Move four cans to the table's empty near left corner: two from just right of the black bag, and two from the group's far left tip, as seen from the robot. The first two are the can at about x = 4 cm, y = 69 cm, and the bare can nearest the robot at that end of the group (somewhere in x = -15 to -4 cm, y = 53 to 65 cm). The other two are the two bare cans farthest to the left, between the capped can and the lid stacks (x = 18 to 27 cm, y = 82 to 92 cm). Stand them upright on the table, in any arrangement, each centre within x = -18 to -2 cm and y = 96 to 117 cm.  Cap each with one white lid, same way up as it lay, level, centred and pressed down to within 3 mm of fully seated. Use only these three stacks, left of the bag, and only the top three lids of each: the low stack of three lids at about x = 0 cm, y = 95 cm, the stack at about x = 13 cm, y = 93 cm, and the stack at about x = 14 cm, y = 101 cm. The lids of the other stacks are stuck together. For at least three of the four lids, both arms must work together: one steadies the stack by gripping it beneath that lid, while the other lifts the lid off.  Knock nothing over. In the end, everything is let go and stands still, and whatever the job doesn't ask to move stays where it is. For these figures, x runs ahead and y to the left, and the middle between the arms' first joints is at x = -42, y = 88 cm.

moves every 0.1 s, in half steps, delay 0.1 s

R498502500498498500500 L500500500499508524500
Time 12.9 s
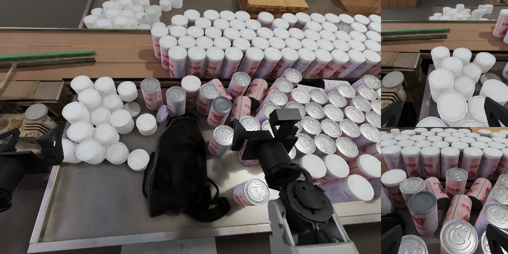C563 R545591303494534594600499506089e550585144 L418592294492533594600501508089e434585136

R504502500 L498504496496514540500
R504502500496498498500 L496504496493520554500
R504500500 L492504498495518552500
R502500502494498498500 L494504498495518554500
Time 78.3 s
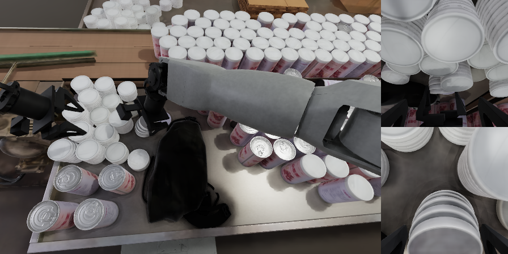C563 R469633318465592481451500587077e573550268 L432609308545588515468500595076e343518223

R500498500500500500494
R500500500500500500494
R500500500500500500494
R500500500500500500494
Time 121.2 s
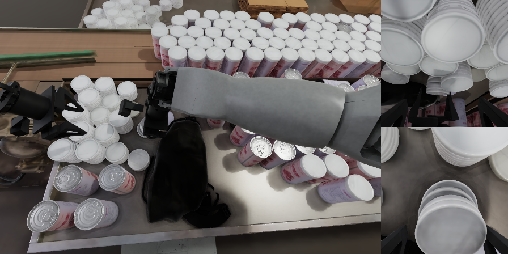C563 R474631316468595499497501600078e582548266 L432609308545588515468500595076e343518223

R498494504
hold
hold
hold
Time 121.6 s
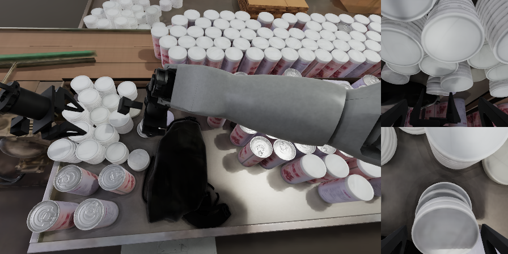C563 R473630317468595499497500600078e582547267 L432609308545588515468500595076e343518223

hold
R500500500500500500495
R500500500500500500495
R500500500500500500494
R500500500500500500494
R500500500500500502494
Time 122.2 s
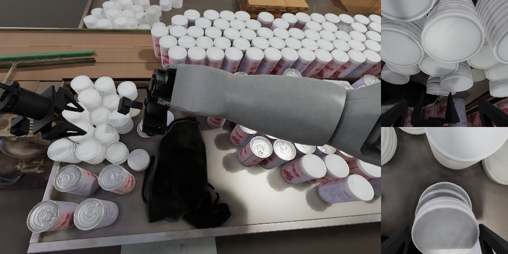C563 R473630317468595499497500600071e582547267 L432609308545588515468500595076e343518223

R500500500500500500494
R502502500500500500494
R500502500500500500494
R500500500500500500494
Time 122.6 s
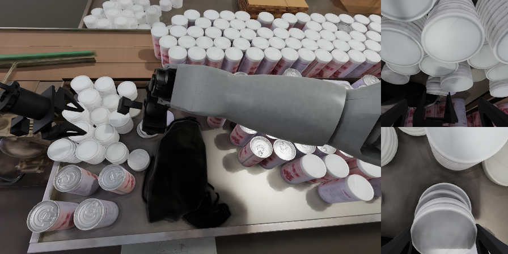C563 R473630317467594499497500600064e582547267 L432609308545588515468500595076e343518223

R500500500500500500495
R502502500500500500495
R500496500500500500507
R500492500
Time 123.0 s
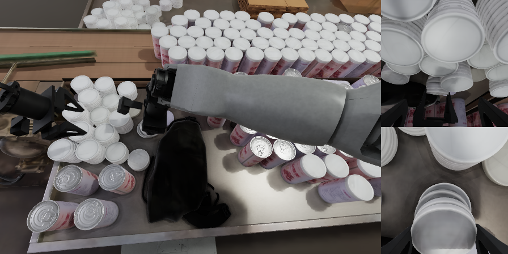C563 R473630317467594499497500600063e582547267 L432609308545588515468500595076e343518223

R498492500500500496500
R496494502500500494500
R494494504500500494500
R490496499
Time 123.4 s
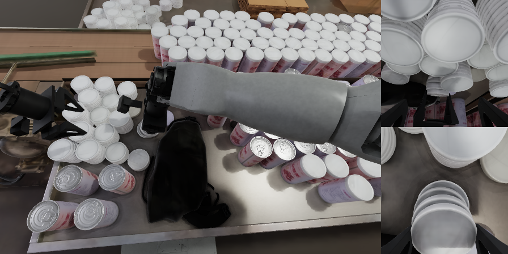C563 R473629317469595499498500600063e581546267 L432609308545588515468500595076e343518223

R490498497500498494500
R494500500500500494500
R492498502500500494500
R492498502500500494500
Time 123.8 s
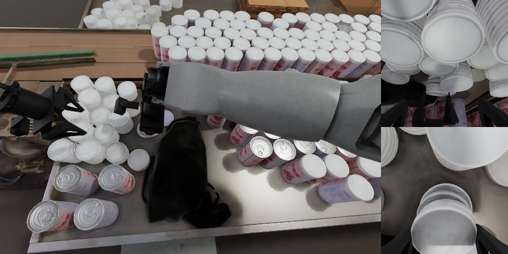C563 R472629316473596499497500600063e579546269 L432609308545588515468500595076e343518223

R494494504
R492496502500500494500
R494498500500500494500
R492498502500498494500
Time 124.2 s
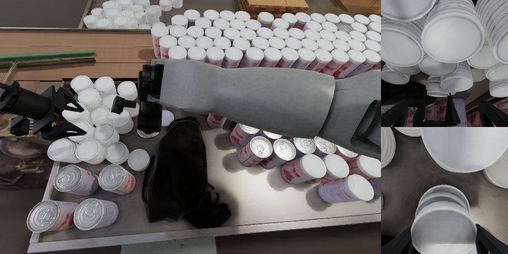C563 R472629317477597499498500600063e577545270 L432609308545588515468500595076e343518223

R492496502
R496496504
hold
hold
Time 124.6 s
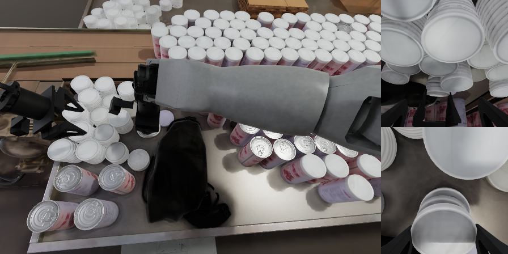C563 R471628317478598499497500600063e576545271 L432609308545588515468500595076e343518223

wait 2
R498500502500500496500
hold
R494498502500500496500
R498500500
R498504500
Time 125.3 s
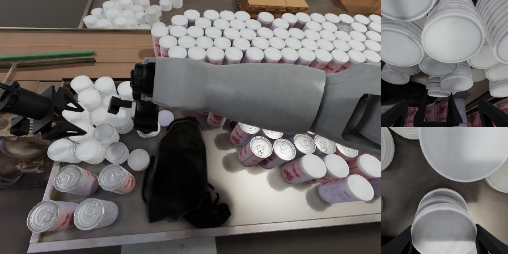C563 R470628317480598499497500600063e574544272 L432609308545588515468500595076e343518223

R500504500500500498514
R502504500500500498507
R502504498
hold
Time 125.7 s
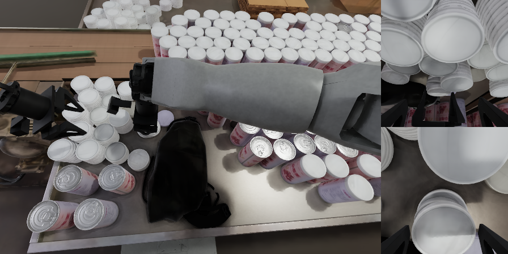C563 R470628317481598499497500600072e574544272 L432609308545588515468500595076e343518223

hold
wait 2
R500500500500500498508
R500500500500500498509
R498500500500500500506
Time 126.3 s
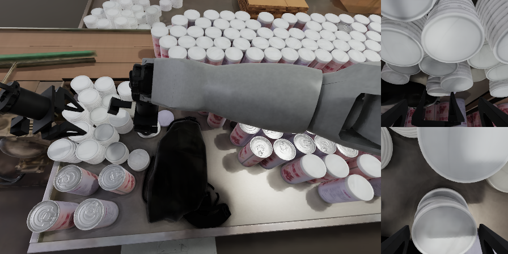C563 R470629317482598499497500600075e574544272 L432609308545588515468500595076e343518223

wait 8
R500476500500500502500 L504498504
R498452500500500504500 L506498508
R482442503499498518500 L511498513
R473442516500496530500 L513498515500502500500
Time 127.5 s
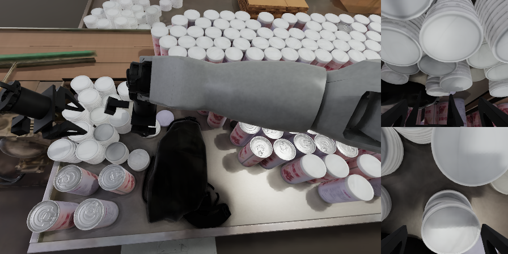C563 R468624315479598498496501600079e575543272 L432609309545588515468500595076e343518224

R467462516500496536495 L517498517
R470484506498496534495 L517496521500504500500
R466500492494496534500 L517496523
R462502494494496534500 L518492527
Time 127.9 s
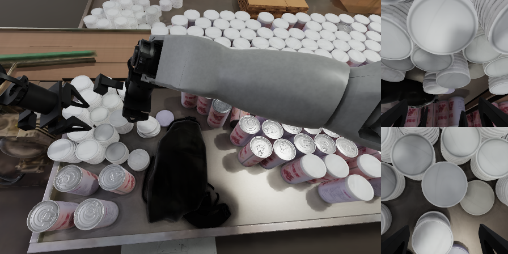C563 R460614320456590498493499600074e578544270 L435608312545588515470500595076e345519227

R462498500496496534500 L517496521
R466494506498498530500 L515498515498502500500
R478498503497498518500 L509500511
R490516497498500508500 L507498510
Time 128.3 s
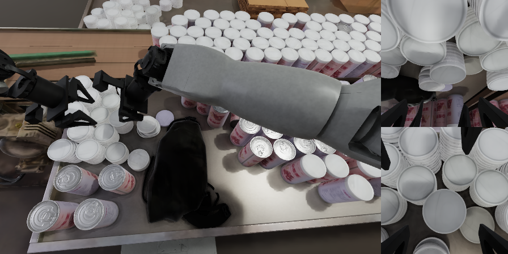C563 R454613321438578495491499600074e578549267 L437608316546588514471500596076e347519231

R492522498 L506500506e503490512
R492526494498498504500 L504500506500502500500e503490512
R494518494 L504496508
R496516496 L503494510
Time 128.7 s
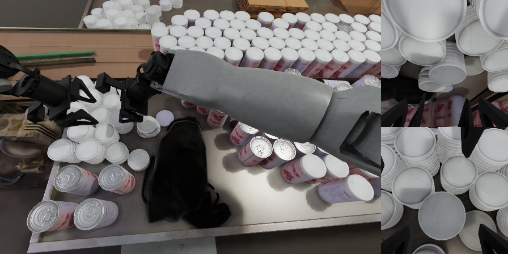C563 R453616321435576494490500600074e577551266 L438608316545588513472501596076e348518233

R496514496 L504498504
R496516496 L504500504
R496518494 L506500506
R498516496 L504500504
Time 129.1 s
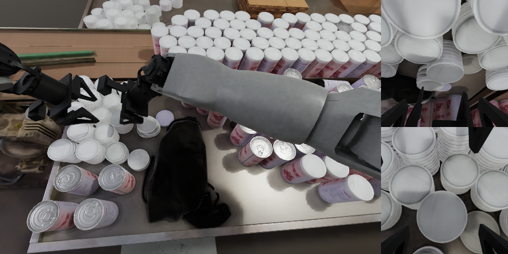C563 R452618321435576494490500600074e576552265 L438608317545588513472500596076e349518234

R498508496
R496502496
R496500496
R498502498
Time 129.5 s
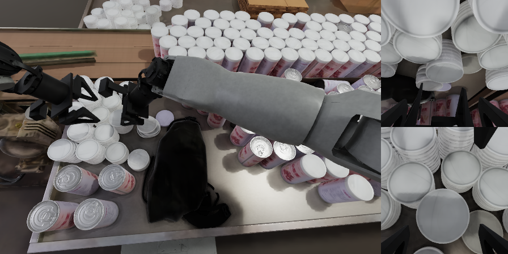C563 R452620321435576493490500600074e575553265 L439608318545588513472500596076e349519235

R498502498
R498500496
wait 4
R498508502 L520510507500506500500
R498514502 L533518512500510500500
R496516500 L537516510500510500500
R496514496 L536514504500508500500
R498512498 L524514503500506500500
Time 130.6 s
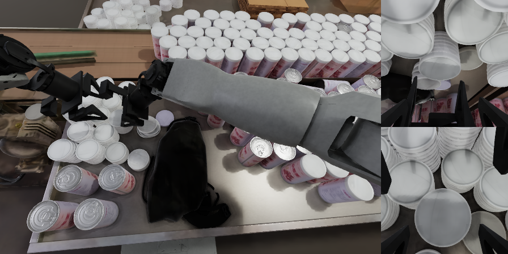C563 R452622321435576493490500599074e574553265 L444610321546588512476500597076e353520239

R498508500 L516512507500506500500
R500506500 L512510507
R498504500 L512506505
R498506500 L510508501
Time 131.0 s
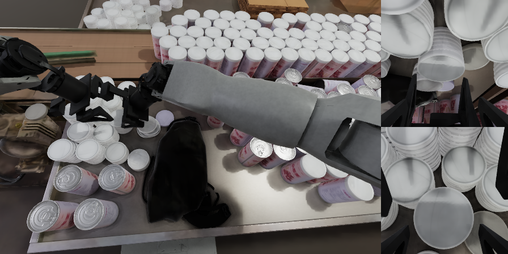C563 R452623321435576493490500599074e574554265 L447612321547588510479500598076e355520242

R498510500 L504514498
R498510500 L500518500
R498510498 L500516500
R498506498 L500510496
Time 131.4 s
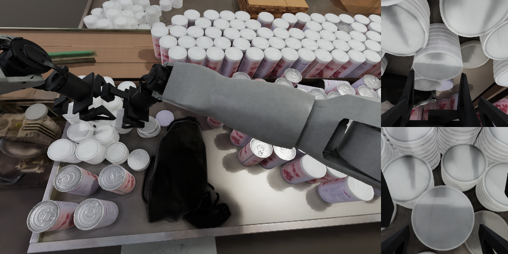C563 R452625321435576493490500599074e573554264 L448613323547588510480499598076e356521243

L500506494
L500504496
hold
hold
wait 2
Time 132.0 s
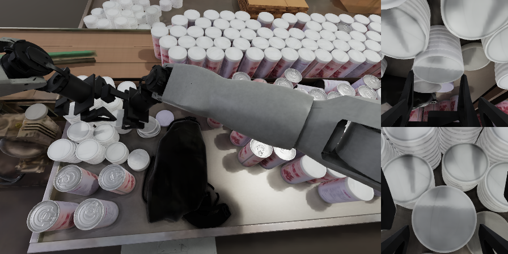C563 R452625320435576493490500599074e573555264 L448614322547588510480500598076e356521243

hold
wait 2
R502502502 L500504496
R502504504 L500508492
R502504502 L500508492
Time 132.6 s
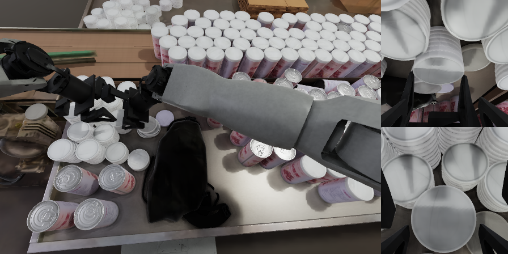C563 R452625321435576493490500599074e573555264 L448614322547588510480499598076e356521243

R500506500 L500512494
R500510498 L500512498
R500512498 L500514500
R500514496 L500516500
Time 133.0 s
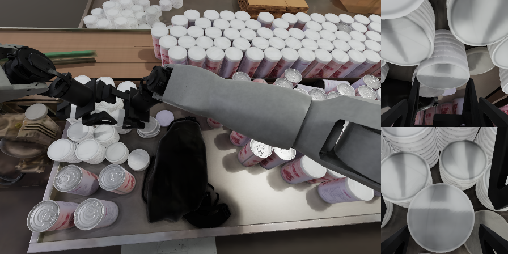C563 R452626321435576493490500599074e573555264 L448616321547588510480500598076e356522243

R500510498 L502510500
R500504498 L504504500
hold
hold
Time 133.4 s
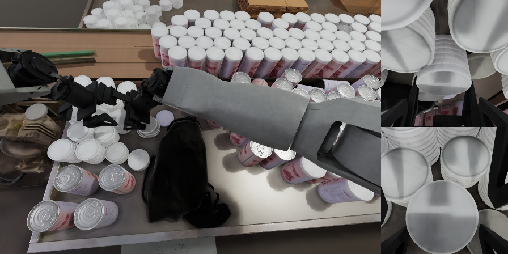C563 R452628321435576493490500599074e572555264 L448618321547588510480500598076e357523243

R500500500500500500495
R500500500500500500495
R500500500500500500495
R500500500500500500495
R500500500500500500495
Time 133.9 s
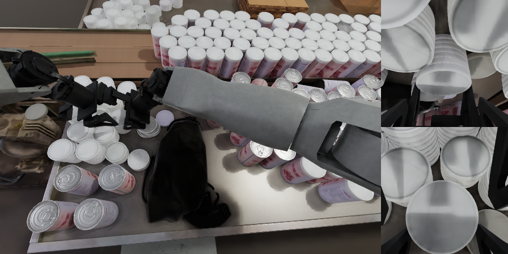C563 R452628321435576493490500599067e572555264 L448618321547588510480500598076e357523243

R500500500500500500495
R500500500500500500495
R500500500500500500495
R500500500500500500495
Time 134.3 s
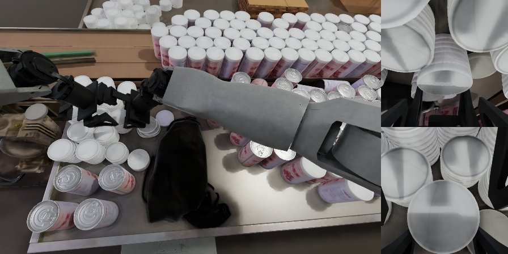C563 R452628321435576493490500599059e572555264 L448618321547588510480500598076e357523243

R500500500500500500495
R500500500500500500495
R500500500500500500508
hold
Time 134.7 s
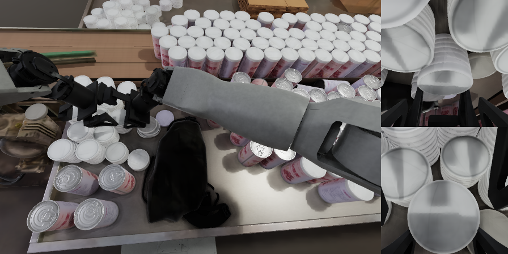C563 R452628321435576493490500599059e572555264 L448618321547588510480500598076e357523243

hold
hold
L500510502
L500518504
L500522502
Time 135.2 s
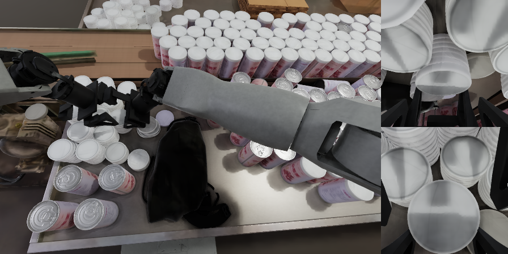C563 R452628321435576493490500599059e572555264 L448619322547588510480499598076e357523244

L500520496
L500518496
L500514498
L500514498
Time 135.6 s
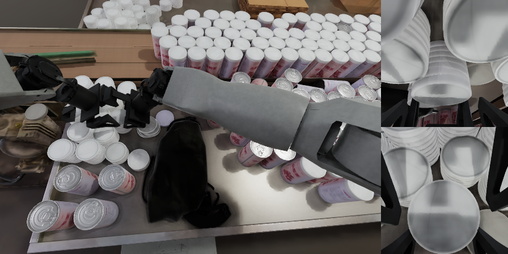C563 R452628321435576493490500599059e572555264 L448622322547588510480499598076e359524244

L500516496
L500516496
L500510496
L500504498
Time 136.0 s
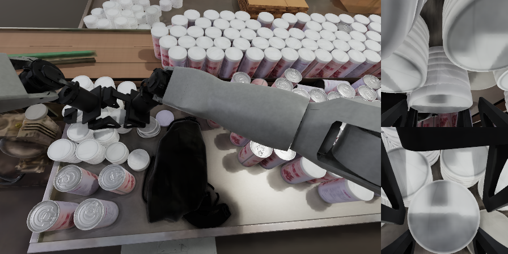C563 R452628321435576493490500599059e572555264 L448624322547588510480499598076e359525245

L500502498500502500495
L500502498500502500495
L500502498500500500494
L500498500500500500494
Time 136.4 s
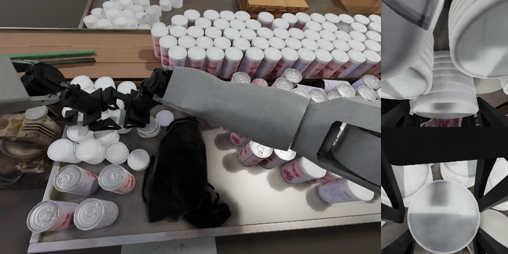C563 R452628321435576493490500599059e572555264 L448626320547588509480500598071e359525245

L500500498498500500494
L500500500498500500494
L500500498500500500494
L502500498500500500494
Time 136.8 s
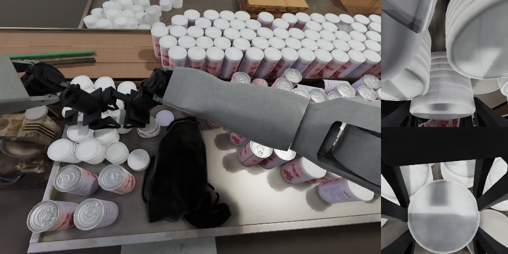C563 R452628321435576493490500599059e572555264 L448626321546588510480499598064e359525245

L500500500500500500495
L500500500500500500507
hold
hold
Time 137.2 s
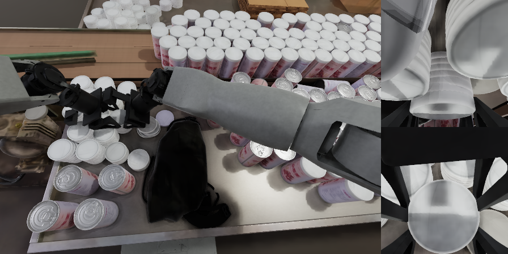C563 R452628321435576493490500599059e572555264 L448626321546588510480499598064e359525245

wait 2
L496494502
L494488504
L494474502
L496462500
L490442497
L484428499
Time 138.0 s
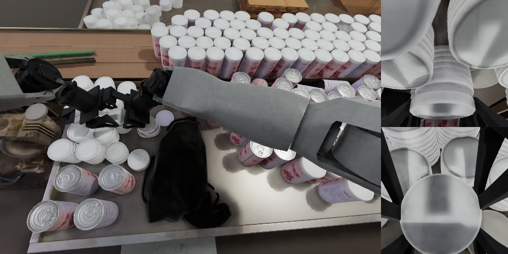C563 R452628321435576493490500599059e572555264 L448622320547588509481500598064e358523244

L482446503
L475452490502496500500
L474452468500492500500
L475448452498492500500
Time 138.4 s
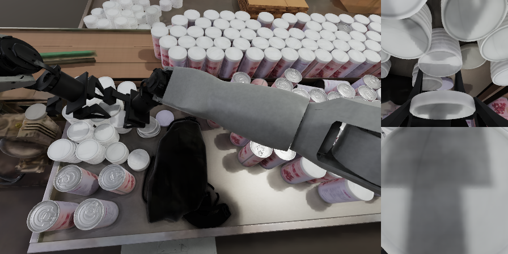C563 R452628321435576493490500599059e572555264 L445609320547588511480499598064e353517240

L467470444500490502500
L468486438502486502500e458504427
L470494428500486500500e461510421
R500500500500500500515 L473504416496486500500
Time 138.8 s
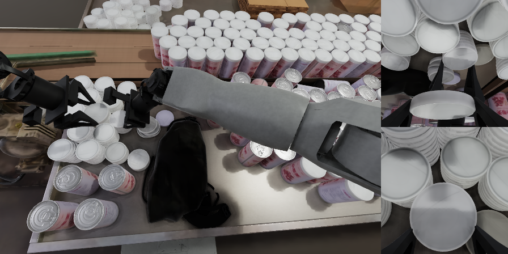C563 R452628321435576493490500599059e572555264 L441602310546587515473498596064e345515229

R500500500500500500515 L469510412496486502500
R500500500500500500509 L473504418498486500500
L473498422498486500500
L471498424498486502500
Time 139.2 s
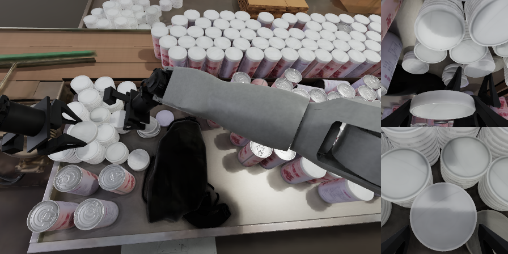C563 R452628321435576493490500599072e572555264 L437603294545587518464499593064e339515216

L473498424500486502500e475494420
R502496500 L475498424500486500500e479492419
R504492502 L473502414498484500500e479486417
R504488504 L470506402494484500500
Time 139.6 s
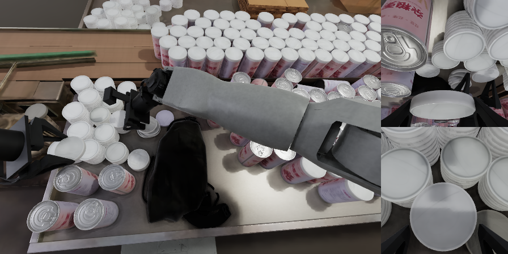C563 R452628321435576493490500599072e572555264 L433601283543587523456498590064e335512203

R504478504 L467506410496484502500
R504468502 L473500422498486502500
R504462504 L477496424500486500500
R522454507502506498500 L477496424500486500500
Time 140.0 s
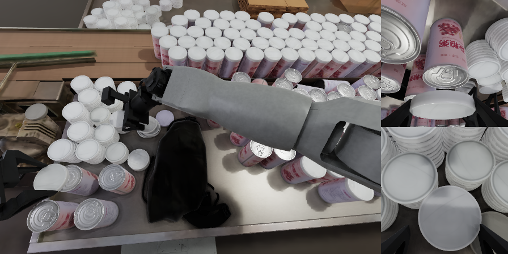C563 R452625319435576492489501599072e574555264 L428602266540588526447500585064e331507189

R538452502502510496500 L473498422498486500500
R548458497500510496500 L476498428498488500500
R564480494500514492500 L483506455500492500500
R573494492500516492500 L489516475
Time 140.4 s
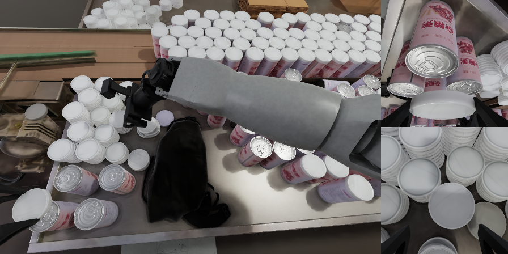C563 R457617319437577496495500600072e581552263 L424601253538588529440500580064e330500178

R571500488500516492500 L497520488500498500500
R561508484498512494500e546508465 L496518492
R543518483498508496500e530512470 L498520496
R531526486498506496500 L500520498
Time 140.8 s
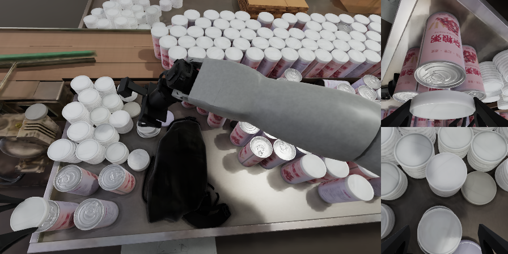C563 R469616318440580503505499600072e591551258 L423604250538588529438500579064e330500176

R525522491500506496500 L502518500
R518516493 L502514500
R514510495 L500510500
R508510498 L498506502
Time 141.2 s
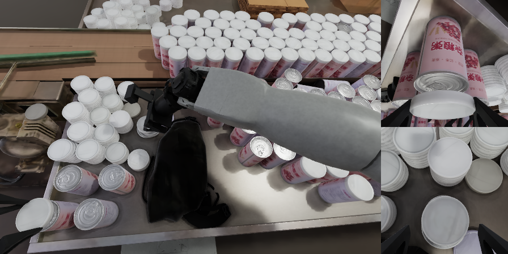C563 R473619316441581505508500600072e593553255 L423607250538588529438500579064e330501177

R504512502
R500516502
R502520500
R500518498
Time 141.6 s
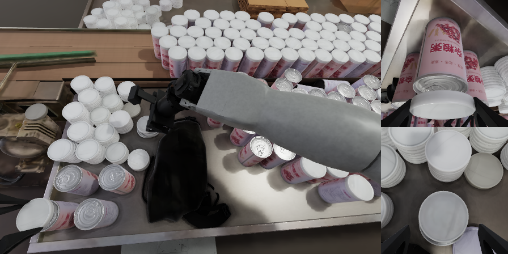C563 R474622317442581505508500600072e594553254 L423607250538588529438500579064e330501177

R496508496
R496502498
R496498500
hold
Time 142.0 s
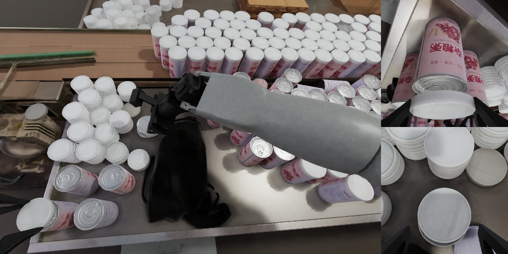C563 R474623317442581505508500600072e593554254 L423607250538588529438500579064e330501177

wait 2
R500510500500502498500 L504508498
R502518498 L506514498
R502522496 L508516496
R502522494 L506512498
R502518498 L502512500
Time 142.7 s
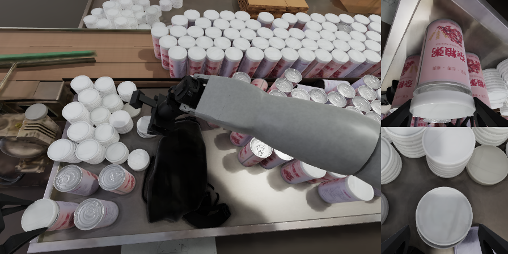C563 R474626317442581506509499600072e593555254 L424610249538588529438500579064e330503179

R500516500 L500512500
R500512500 L500510500
R500506498 L500508500
R500504498 L498512498
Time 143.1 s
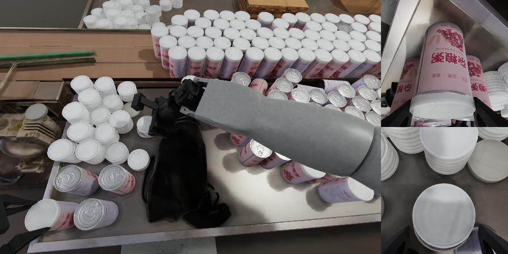C563 R475628317442581506509500600072e592555253 L424612250538588530438500579064e330504180

L498510498
L500504498
hold
hold
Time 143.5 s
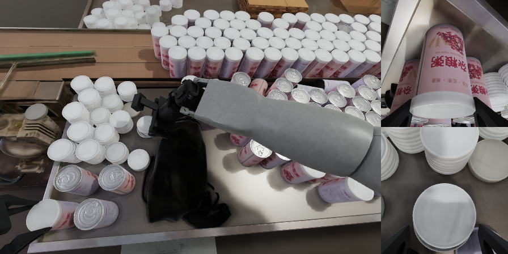C563 R475628317442581506509500600072e592556253 L424613249538588530438500579064e330504180

R502504498 L498502498500498500514
R502506498 L498502498500498500511
R502510498 L500474498498500500507
R502512500 L500446502
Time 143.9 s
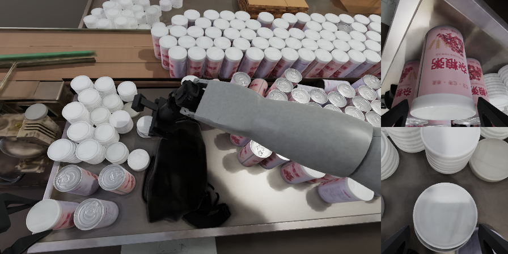C563 R475629316442581506509500600072e592556253 L424613249538588530438500578074e330504180

R500512500 L507440524500504500500
R498510500 L511446557504506500500
R498506500 L514462561504506500500
L522480561502508498500
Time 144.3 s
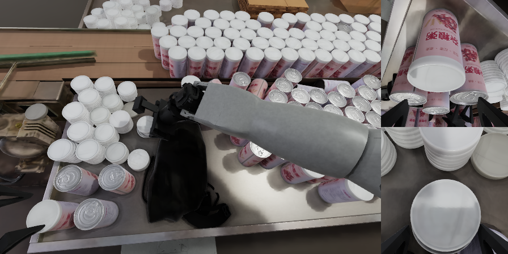C563 R475631316442582505509500600072e591556253 L425604254538588528440500580074e330502180

L522494565500510500500
L523500578500512500500
L521496555502508498500e510538537
L519494557504508500500e510536533
